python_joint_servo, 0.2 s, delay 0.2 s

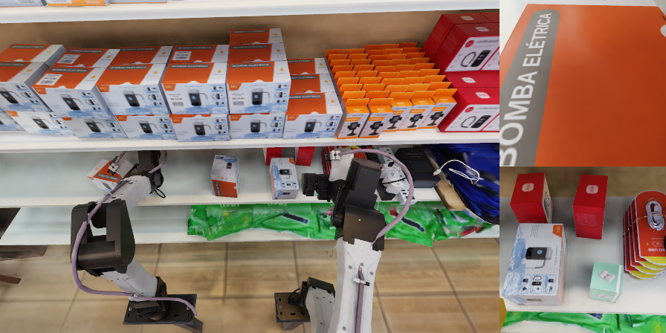R joints -18 51 65 -48 -16 -9, 272 -266 214, 85 2 -53, 2 -100 -2, 94. L joints 6 96 61 -16 -52 -45, 378 402 54, 29 83 -47, 94 -34 -1, 67. Camera -111 -55 748, 62 0 -78, -1 -100 -1
right.servo_j([-0.306, 0.884, 1.127, -0.833, -0.274, -0.158])
right.gripper.move(0.094)
left.servo_j([0.102, 1.683, 1.065, -0.286, -0.912, -0.781])
left.gripper.move(0.067)

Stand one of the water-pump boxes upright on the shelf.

left.servo_j([0.022, 1.889, 1.362, -0.862, -1.190, -1.468])
left.gripper.move(0.050)
